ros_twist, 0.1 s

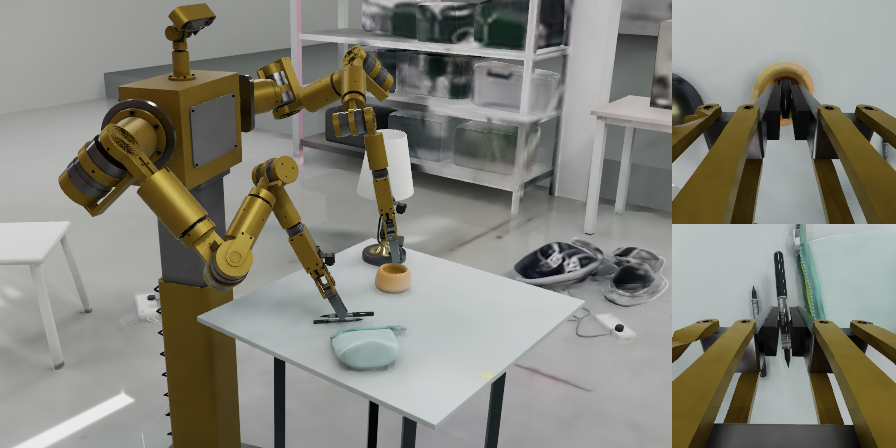R 439 -153 48, 47 9 -88, 35 -93 9, 10. L 495 124 93, 21 0 -98, 28 -96 6, 10. Camera 984 -1677 862, -32 88 -34, 94 34 0

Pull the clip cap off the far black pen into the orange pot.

right_twist: {linear: {x: 0.001, y: -0.002, z: -0.029}, angular: {x: 0.00, y: 0.00, z: 0.00}}
right_gripper: {position: 0.000}
left_twist: {linear: {x: 0.001, y: -0.018, z: -0.048}, angular: {x: -0.05, y: -0.02, z: -0.08}}
left_gripper: {position: 0.000}
